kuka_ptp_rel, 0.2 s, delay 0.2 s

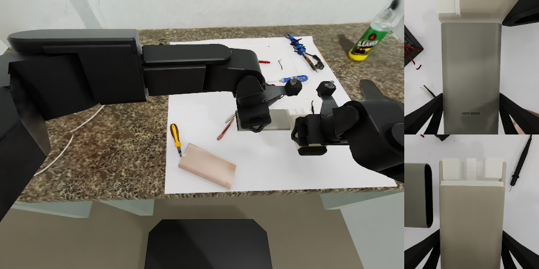R joints -32 53 62 -127 -51 -63 73, 450 -251 74, 32 2 -95, 2 -100 -1, 70. L joints 69 -9 -92 86 68 -10 -63, 497 -117 86, 0 -35 -94, -100 -2 1, 67. Torso joints 60. Base. Camera 219 26 486, 50 0 -87, 0 -100 0

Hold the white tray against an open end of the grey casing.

R: PTP_REL {A1 -1.76, A2 0.89, A3 1.54, A4 -0.45, A5 -0.75, A6 -0.38, A7 -0.42}
R: GRIP(54.4)
L: PTP_REL {A1 0.00, A2 1.21, A3 0.00, A4 -1.05, A5 0.00, A6 0.03, A7 -0.11}
L: GRIP(51.5)
